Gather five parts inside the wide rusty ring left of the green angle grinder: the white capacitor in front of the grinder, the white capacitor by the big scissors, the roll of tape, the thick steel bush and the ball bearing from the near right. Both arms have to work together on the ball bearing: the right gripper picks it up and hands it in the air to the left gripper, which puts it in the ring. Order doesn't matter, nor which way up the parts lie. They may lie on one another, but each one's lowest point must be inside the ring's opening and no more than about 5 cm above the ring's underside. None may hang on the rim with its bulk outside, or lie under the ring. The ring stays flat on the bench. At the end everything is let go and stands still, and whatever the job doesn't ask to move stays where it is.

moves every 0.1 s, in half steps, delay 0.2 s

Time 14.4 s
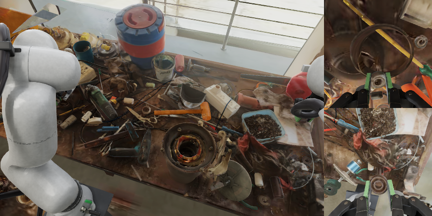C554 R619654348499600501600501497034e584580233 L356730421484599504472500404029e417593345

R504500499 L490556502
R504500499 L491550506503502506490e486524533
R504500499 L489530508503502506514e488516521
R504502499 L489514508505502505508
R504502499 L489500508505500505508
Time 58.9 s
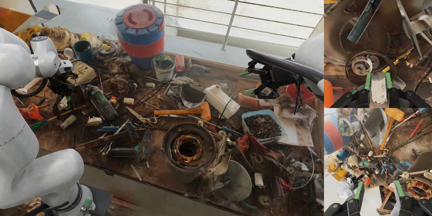C554 R568637374445575537529559424058e582580232 L369726423500599487598498478028e391590339

L510494476537574479490
L510494476537574481490
L508494478537574482490
L504496479534568485490
L502496481530560488490
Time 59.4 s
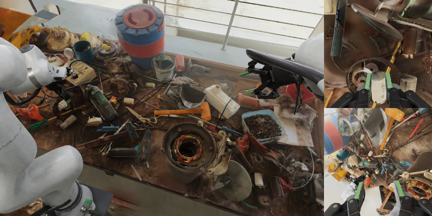C554 R568637374445575537529559424058e582580232 L370727422513599503577492436028e389588334

L501508484523540493490
L499520484518524497490
L500530488512512500490
L500538490508504500490
L501530494508502500514
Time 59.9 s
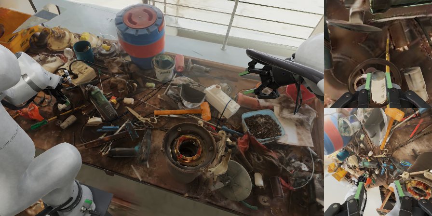C554 R568637374445575537529559424058e582580232 L370729420522597510553496415028e386588332

L499520494508500500510
L497508496506500501510
L497502494506498501500
L497500494507498503500
L497500494507498503500
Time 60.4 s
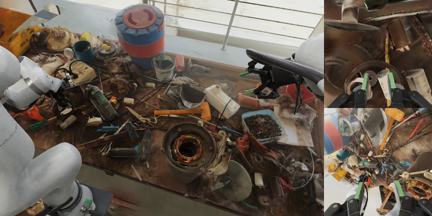C554 R568637374445575537529559424058e582580232 L371733420523597510551497414037e384589334

L497500494506498501500
L497500494506498501500
L497500494506498501500
L497500494506498501500
L497500494506498501500
L497476494507500503500
L498454492507504505500
L529422492511518512517
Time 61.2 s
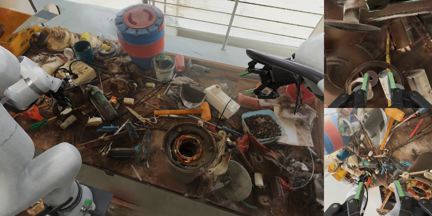C554 R568637374445575537529559424058e582580232 L370733420523597512552498414037e385589333

L559396490516532517517
L610402489516538519514
L641418483514540522500
L661448481514536522500
L666470484514534522500
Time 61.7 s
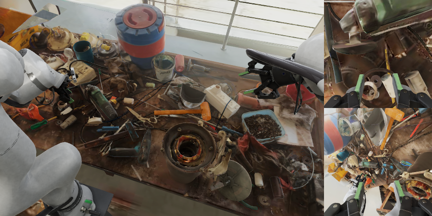C554 R568637374445575537529559424058e582580232 L380721423519597516538508408054e393584327

L662488485514530522500
L659494489514530520500
L656498494514528520500
L655500498514528520500
L654508505516528519500
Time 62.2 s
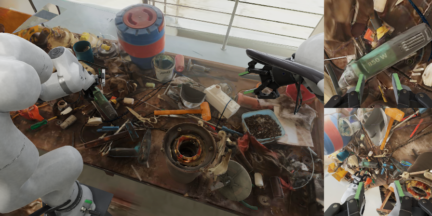C554 R568637374445575537529559424058e582580232 L413716423512597521514520403054e406581321

L655520510516530519500
L634546519513526514500
L592546521507516507500
L578564532507514503500
L548568535504508501500
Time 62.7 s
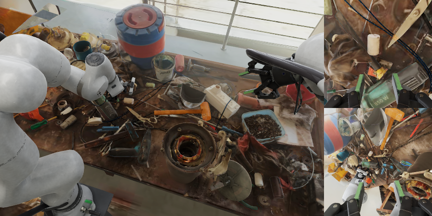C554 R568637374445575537529559424058e582580232 L442718423504596529491529405054e409582325

L532572537
L520554529
L512534522
L509514517
L507502513
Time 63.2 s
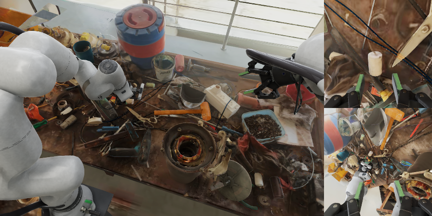C554 R568637374445575537529559424058e582580232 L449728427504595530486530406054e408588338

L506498509
L505498507
L505500505
L505500505
L505500505
L505500505
L505500505
L505500505
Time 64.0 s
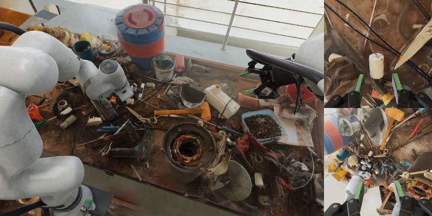C554 R568637374445575537529559424058e582580232 L449729428504595530486530406054e408589340

L505500503
hold
hold
hold
hold
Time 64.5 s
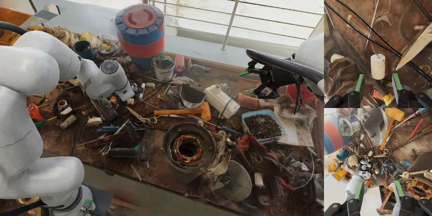C554 R568637374445575537529559424058e582580232 L450729428504595531486531406054e409589340

L501520506500504500500
L502536512500508500500
L503548516500506498500
L506554519
L508554519
L508550521
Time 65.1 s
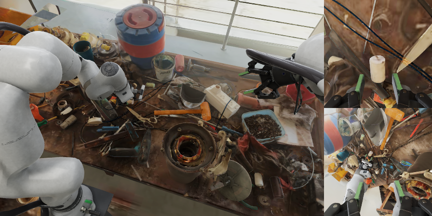C554 R568637374445575537529559424058e582580232 L450733429505595531483531407054e409591343

L509532517
L507516513
L506504509
L503496506
L503498504
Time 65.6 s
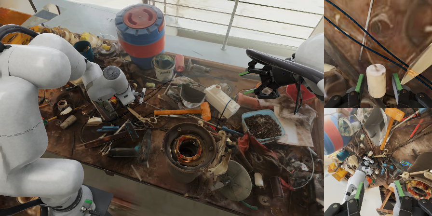C554 R568637374445575537529559424058e582580232 L450741431506595530483530406054e410596350

hold
hold
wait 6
L500498498500502500460
L500498498500502500460
L498500498500502500460
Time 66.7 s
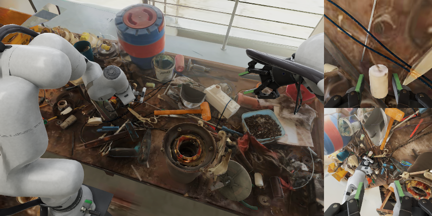C554 R568637374445575537529559424058e582580232 L451740432506595531483531406053e410596350

L498500498498502500460
L498500498498500500468
L498500498498500500468
L498500498498500500468
hold
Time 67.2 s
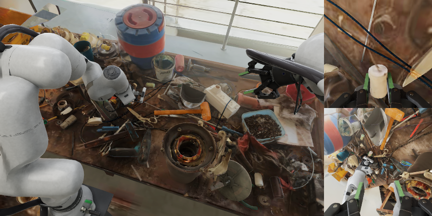C554 R568637374445575537529559424058e582580232 L451740432506595531483531407032e410596350

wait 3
L496476491
L495454485
L484416469496500503490
L468382453493498505490
L424366444487494509490
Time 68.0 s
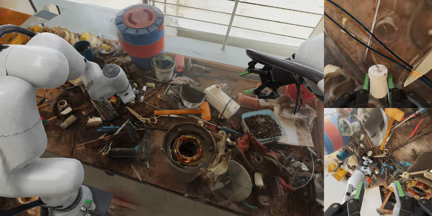C554 R568637374445575537529559424058e582580232 L452738433508595529484530406032e409595348

L382366438484494511490
L338398442484494513490
L314430447484494513490
L308464456486494513490
L312482467486494511490
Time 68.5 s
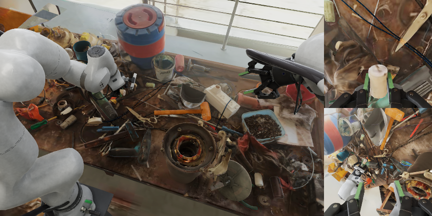C554 R568637374445575537529559424058e582580232 L439717429508597521488522403032e405584331

L318492477485494507490
L321496482483492505490
L322496488484492503490
L326494495484492503490
L329504501484494503490
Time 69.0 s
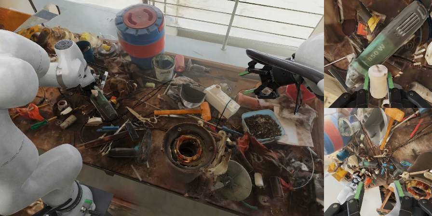C554 R568637374445575537529559424058e582580232 L403715425502599512492513401032e403581323

L329516503484494501490
L348544505484496503490
L365568506484496501490
L412578507486498503490
L449578508490500502490
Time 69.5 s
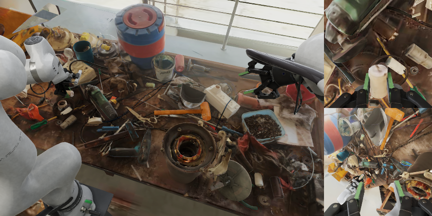C554 R568637374445575537529559424058e582580232 L373717424501600505497505400032e394584326

L475552509494500501490
L488526511
L488506511499498506490
L485496509502498508490
L485494507502498508490
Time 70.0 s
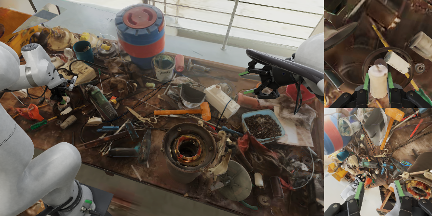C554 R568637374445575537529559424058e582580232 L366728424504600500497500400032e384589334

L487496505500498508490
L486496503500498508490
L486496503500498508490
L488498502500498508490
L486498503500498508490
L488498502499496506490
L486498503499496506490
L486498503499496506490
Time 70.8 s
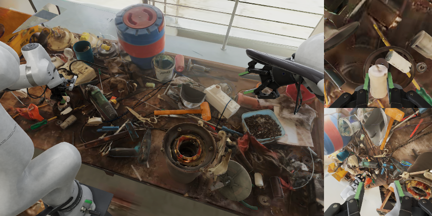C554 R568637374445575537529559424058e582580232 L365728424503600500496500400032e384590335

L486498503499496506490
L486498503499496506490
L478502494499492506490
L473508487499490506490
L477518484501490504490
L481524485501492504490
L490530490501494504490
L496532493
